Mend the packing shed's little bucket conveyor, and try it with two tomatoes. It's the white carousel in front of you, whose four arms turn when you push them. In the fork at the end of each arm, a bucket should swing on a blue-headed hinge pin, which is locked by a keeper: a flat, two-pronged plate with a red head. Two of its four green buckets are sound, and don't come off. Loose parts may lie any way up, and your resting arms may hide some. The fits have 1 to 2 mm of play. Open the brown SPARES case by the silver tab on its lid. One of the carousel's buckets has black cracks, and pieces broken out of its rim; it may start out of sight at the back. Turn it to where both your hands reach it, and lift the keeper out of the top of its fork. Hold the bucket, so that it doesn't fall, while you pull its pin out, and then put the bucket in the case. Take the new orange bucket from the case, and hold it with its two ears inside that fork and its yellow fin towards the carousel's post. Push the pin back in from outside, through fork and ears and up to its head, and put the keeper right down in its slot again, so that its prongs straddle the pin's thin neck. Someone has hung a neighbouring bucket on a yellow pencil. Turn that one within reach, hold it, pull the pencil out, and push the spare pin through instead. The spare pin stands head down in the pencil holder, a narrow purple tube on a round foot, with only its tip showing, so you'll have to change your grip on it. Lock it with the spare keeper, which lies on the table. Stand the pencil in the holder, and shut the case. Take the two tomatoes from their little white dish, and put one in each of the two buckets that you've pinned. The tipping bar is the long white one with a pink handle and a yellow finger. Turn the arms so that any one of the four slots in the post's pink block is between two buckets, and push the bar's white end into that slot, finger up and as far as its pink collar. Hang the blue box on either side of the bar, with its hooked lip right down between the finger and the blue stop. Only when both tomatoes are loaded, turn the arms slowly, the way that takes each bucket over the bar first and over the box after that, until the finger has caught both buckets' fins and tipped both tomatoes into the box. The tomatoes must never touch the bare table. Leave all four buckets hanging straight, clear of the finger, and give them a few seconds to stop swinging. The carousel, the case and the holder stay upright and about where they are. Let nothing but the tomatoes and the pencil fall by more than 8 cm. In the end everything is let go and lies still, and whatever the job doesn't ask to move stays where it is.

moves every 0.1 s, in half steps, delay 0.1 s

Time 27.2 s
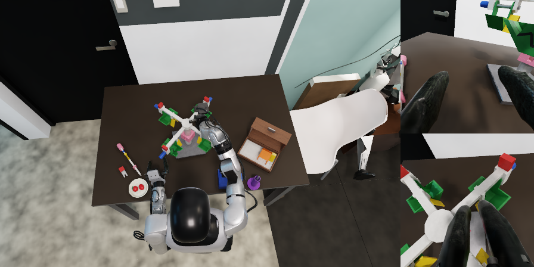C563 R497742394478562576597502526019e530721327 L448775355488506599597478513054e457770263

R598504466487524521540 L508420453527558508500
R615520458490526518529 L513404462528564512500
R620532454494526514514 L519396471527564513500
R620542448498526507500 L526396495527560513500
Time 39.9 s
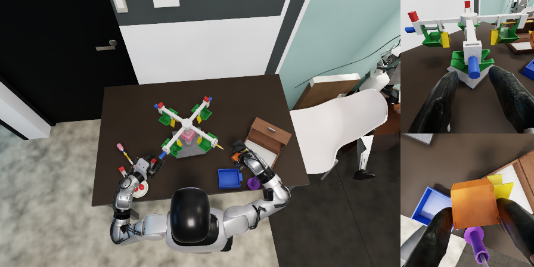C563 R545767350489592537573482566052e569722302 L455751348558526578581498441037e423753271

R416518450473426478500 L499504499
R403518449478424477500
R396514450481424474500
R397528457479430467500
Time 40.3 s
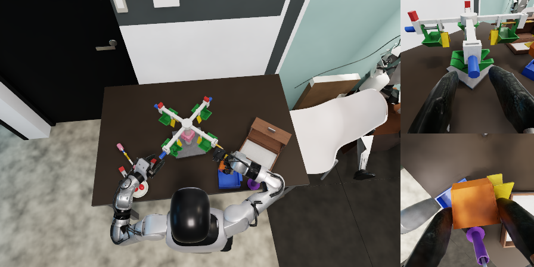C563 R529768342488598518532487594052e562716311 L455751348558525578581498441037e423753271

R404540473481436463500
R422550492481450460500
R440552507484462460500
R466550516491478470500
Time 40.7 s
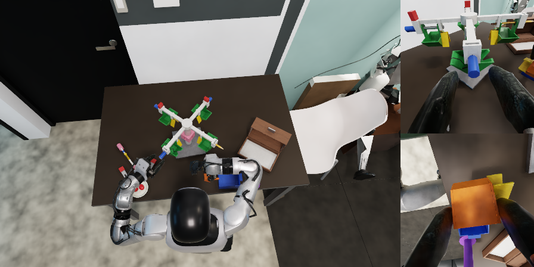C563 R510774337507600502485499599052e542715324 L455752348558525578581498441037e423753271

R484548518496490482500
R498540516502500493500
R497536511
R498520510e493508501
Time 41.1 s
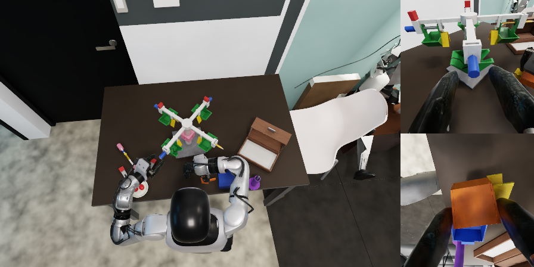C563 R508781338515599500480503598052e533716327 L455752348558525578581498441037e423753271

R497508511
R497500506
R496498507
R496496507
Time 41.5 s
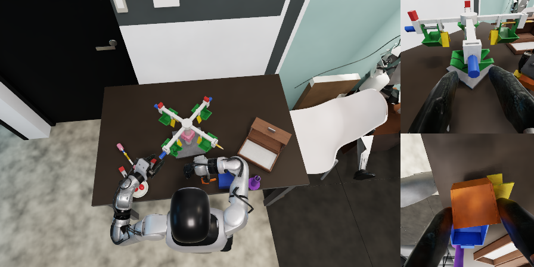C563 R509784338515599500480503598052e532718327 L455752348558525578581498441037e423753271

R496496507
R496496504
R496498504
R497498503
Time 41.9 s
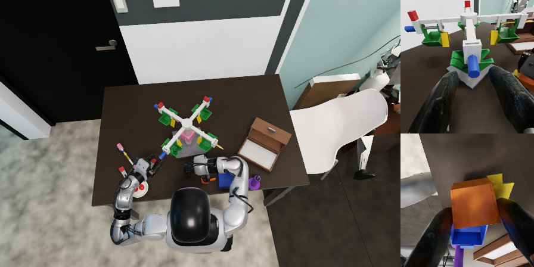C563 R508784339515599501480502598052e532717327 L455752348558525578581498441037e423753271

hold
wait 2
R500506500
R500512500
R500516500
